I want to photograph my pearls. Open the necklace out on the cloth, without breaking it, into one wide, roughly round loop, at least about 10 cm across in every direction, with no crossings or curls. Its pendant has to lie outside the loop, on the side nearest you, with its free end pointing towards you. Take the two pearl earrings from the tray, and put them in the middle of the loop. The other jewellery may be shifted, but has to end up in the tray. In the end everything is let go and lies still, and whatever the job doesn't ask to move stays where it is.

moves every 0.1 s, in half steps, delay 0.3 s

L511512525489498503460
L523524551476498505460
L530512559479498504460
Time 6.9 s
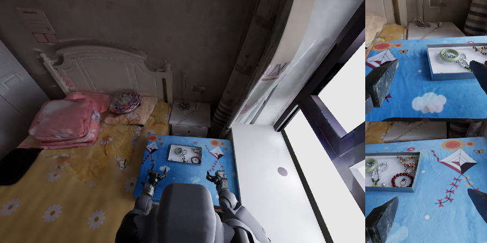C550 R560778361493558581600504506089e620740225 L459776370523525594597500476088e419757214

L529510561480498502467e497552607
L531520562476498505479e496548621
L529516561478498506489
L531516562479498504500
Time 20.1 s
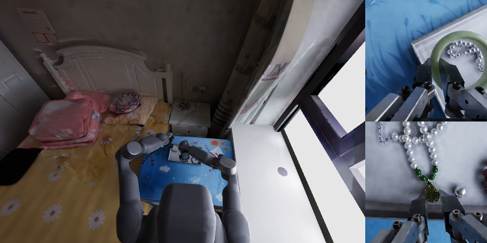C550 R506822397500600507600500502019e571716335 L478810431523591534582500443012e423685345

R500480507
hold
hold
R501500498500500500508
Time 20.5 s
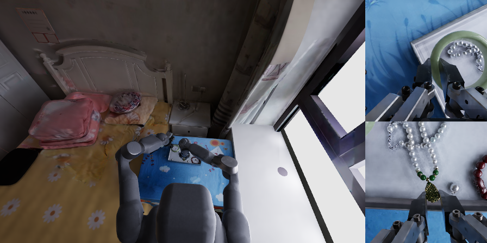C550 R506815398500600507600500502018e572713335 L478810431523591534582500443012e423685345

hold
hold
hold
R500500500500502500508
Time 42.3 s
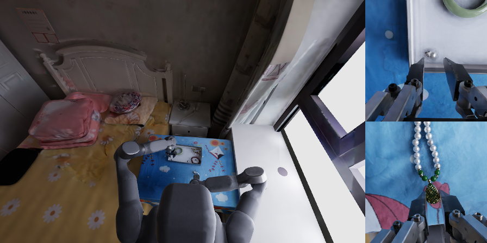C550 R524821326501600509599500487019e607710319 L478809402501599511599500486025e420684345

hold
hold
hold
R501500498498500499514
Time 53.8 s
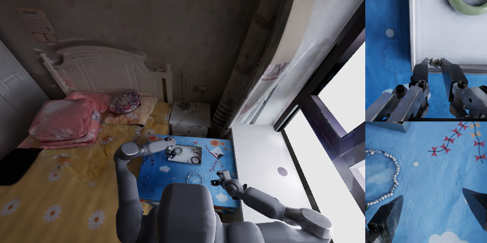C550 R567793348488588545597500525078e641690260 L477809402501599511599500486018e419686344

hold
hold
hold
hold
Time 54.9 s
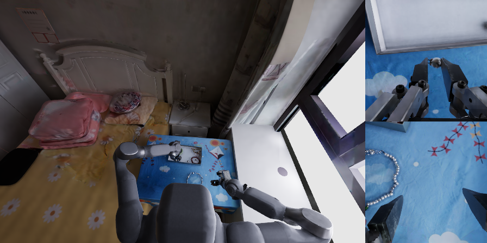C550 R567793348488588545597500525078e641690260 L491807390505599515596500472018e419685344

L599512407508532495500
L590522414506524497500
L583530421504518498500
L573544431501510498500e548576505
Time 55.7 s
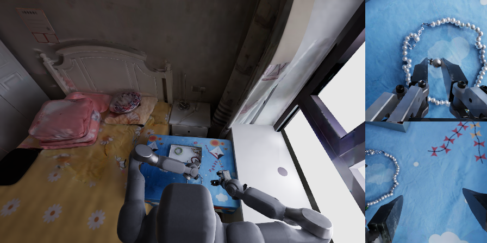C550 R567793348488588545597500525078e641690260 L527813359514596522582501442018e436697348

L501518498e492542490
L499510497
L500502500
hold
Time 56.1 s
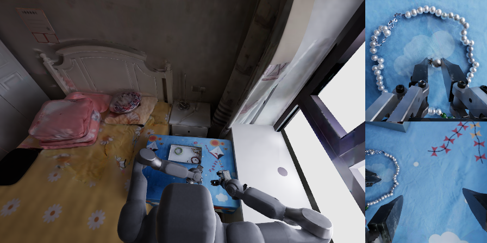C550 R567793348488588545597500525078e641690260 L532820355515597522582501442018e440707347

hold
L499500502500500500514
L499498502500500500512
L499474502500500500509
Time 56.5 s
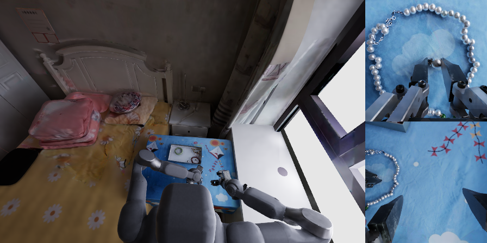C550 R567793348488588545597500525078e641690260 L532821355515597521582500442018e439709347

L499452502e482498499
L494438526499492502500e473492498
L486440543496486500500
L470452582495476501500
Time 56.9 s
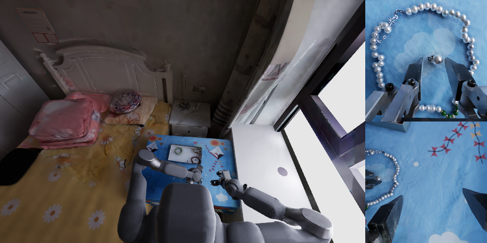C550 R567793348488588545597500525078e641690260 L531818355514597521582501443029e438708347

L453464612494468503500
L451478627494462503500
L453486630492462505500
L457498628492462505500e517518498
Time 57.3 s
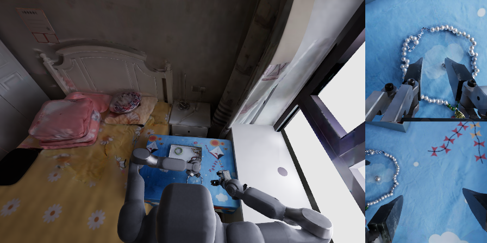C550 R567793348488588545597500525078e641690260 L526808365510598518588499453029e434705347

L461502630492462505500e529530498
L474518584493472500500
L485526549497484501500
L494522515
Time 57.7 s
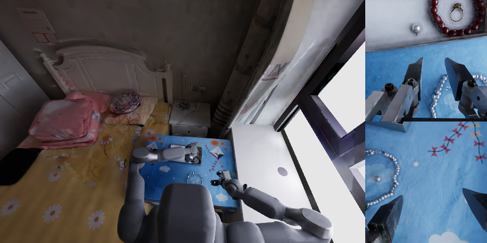C550 R567793348488588545597500525078e641690260 L517806389503599514597501476029e434705347

L501508503
hold
hold
hold
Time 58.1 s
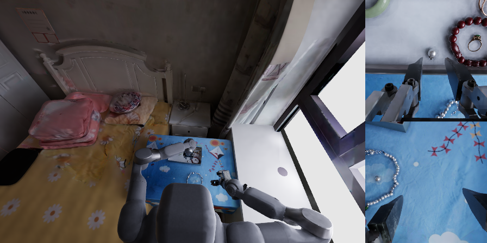C550 R567793348488588545597500525078e641690260 L514809398501599512599501486029e438709347

L502526501500500500495
L501554503500500500495
L497560498500500500495
L495546497
L498526499
L500518500
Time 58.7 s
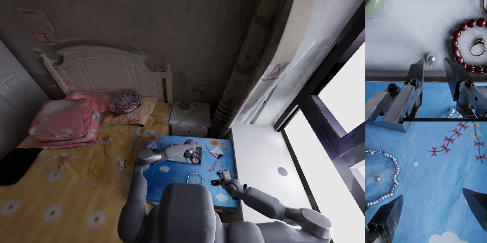C550 R567793348488588545597500525078e641690260 L515815399501599512599500486025e440711346

L500508500500500500495
L500504500500500500495
L498504499499500502495
L497504501499500502495
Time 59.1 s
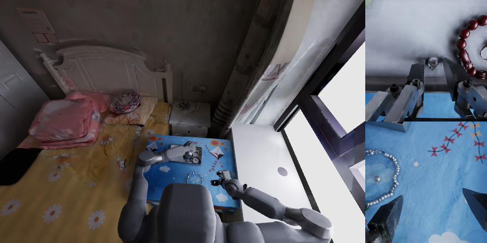C550 R567793348488588545597500525078e641690260 L515820399502599512599500486022e441714346

L496504500500500500495
L496504500500500500495
L497504498500500500495
L498502499500500500495
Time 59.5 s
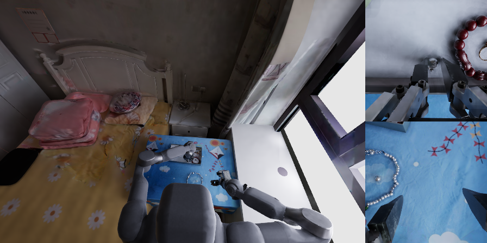C550 R567793348488588545597500525078e641690260 L515820399501599512599500486016e441714346

L498502499500500500495
L498502499500500500495
L498502499500500500495
L498502499500498500495
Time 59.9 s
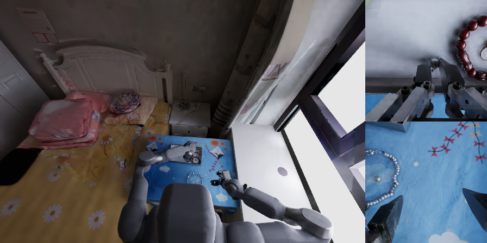C550 R567793348488588545597500525078e641690260 L515820399501599512599500486012e441714346

L498478499499498502508
L498456499
L504436505
L504436505
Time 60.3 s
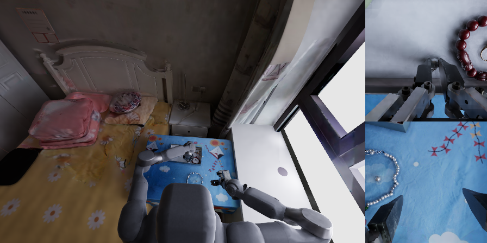C550 R567793348488588545597500525078e641690260 L514820398501599512599501487012e440713346

L503460502e488492500
L503484502e494502499
hold
hold
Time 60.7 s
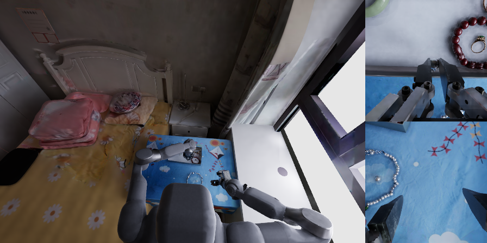C550 R567793348488588545597500525078e641690260 L514810399500599512599501487012e439710346

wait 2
L514486448505524496500
L528474398510548494500
L537482371510560494500
L538496372511564493500
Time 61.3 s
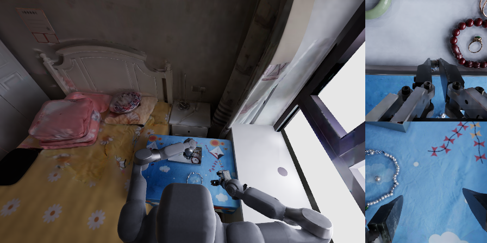C550 R567793348488588545597500525078e641690260 L515809396502599514598501481012e435710346

L529514380510560494500
L527524379508554495500e484484500
L525544394504532498500e511492504
L515558416502510501500
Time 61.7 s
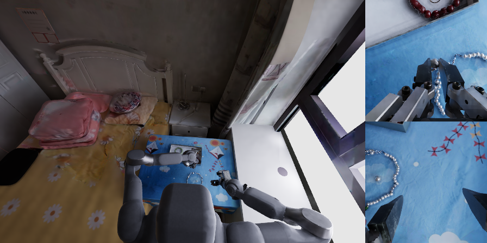C550 R567793348488588545597500525078e641690260 L521807374513597520582500443012e427708345

L510554448
L503542472
L500524496e513492505
L501518498e514484508
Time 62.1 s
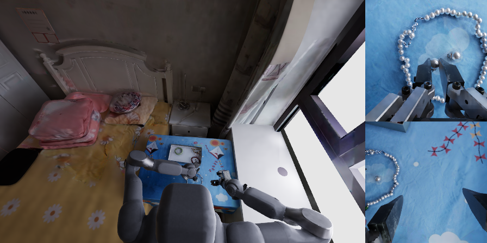C550 R567793348488588545597500525078e641690260 L525816357517597519573501432012e428709345

L499506506
L499500506
L497500505
L498500503
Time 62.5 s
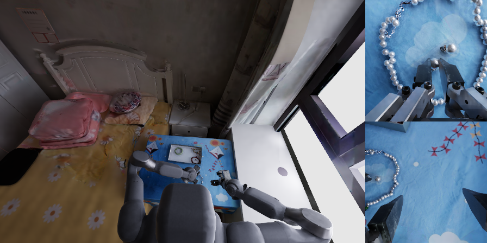C550 R567793348488588545597500525078e641690260 L526821355517597518573500432012e431710345

L498500503
L498500503
L498500503
L498500503
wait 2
L498498503500500500514
L498496503500500500510
L499468502500500500507
L500440500
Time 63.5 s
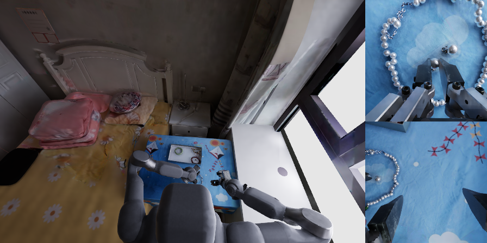C550 R567793348488588545597500525078e641690260 L526821355517597519573500432013e431710345

L469430505501502498528e460438502
L433438507501502498528e431430492
L393452512500500500521
L381460509500502500506
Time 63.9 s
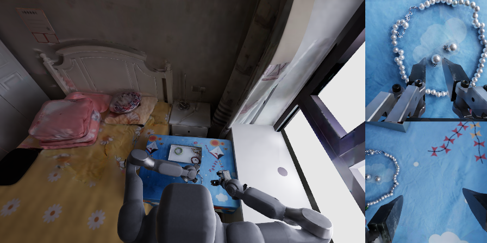C550 R567793348488588545597500525078e641690260 L523812356517597519573500432028e425704344

L371464510
L373464507e391436436
L426478503e439454462
L477492500
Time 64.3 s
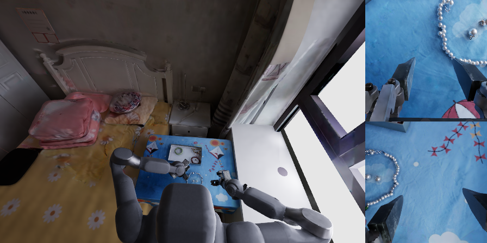C550 R567793348488588545597500525078e641690260 L499804359516597519573501432049e407693339

L506498494
L505498496
L504498498
L504498498
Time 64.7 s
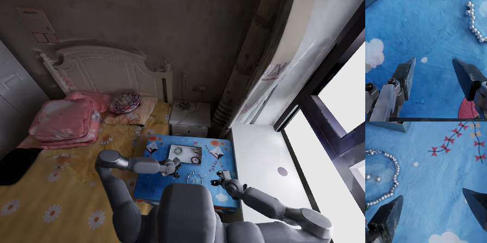C550 R567793348488588545597500525078e641690260 L489801360516597519574501432049e397687333

L504498498
L504498498
L504498498
L504498498
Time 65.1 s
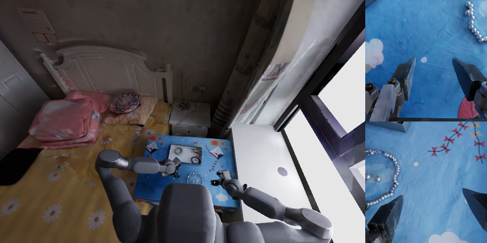C550 R567793348488588545597500525078e641690260 L489801360516597519573501432049e397687333

hold
hold
hold
hold
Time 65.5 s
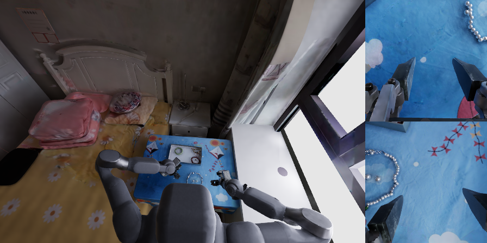C550 R567793348488588545597500525078e641690260 L489801360517597519573501432049e397687333

hold
hold
hold
hold
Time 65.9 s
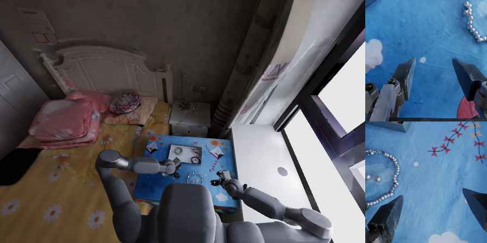C550 R567793348488588545597500525078e641690260 L490801360517597519573501432049e397687333

done
